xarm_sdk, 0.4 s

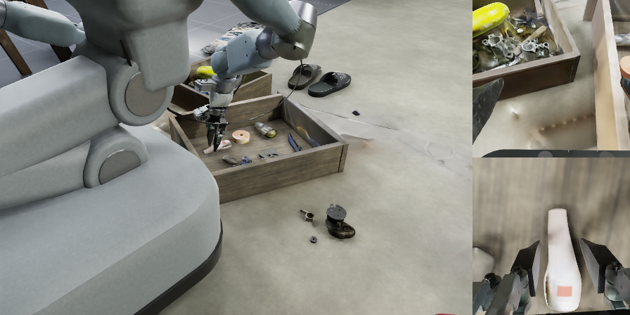R 284 106 31, -19 5 -98, 26 97 0, 39. L 302 325 224, 79 -22 -57, -26 -97 1, 101. Camera -429 -732 775, 57 58 -59, 71 -70 0
right.set_servo_cartesian([283.7, 106.4, 31.4, -180.0, -11.4, 164.8])
right.set_gripper_position(331)
left.set_servo_cartesian([302.4, 325.4, 224.3, 178.7, -55.5, -14.0])
left.set_gripper_position(850)

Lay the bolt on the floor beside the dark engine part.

right.set_servo_cartesian([283.3, 100.8, 73.3, -179.8, -11.4, 164.8])
right.set_gripper_position(335)
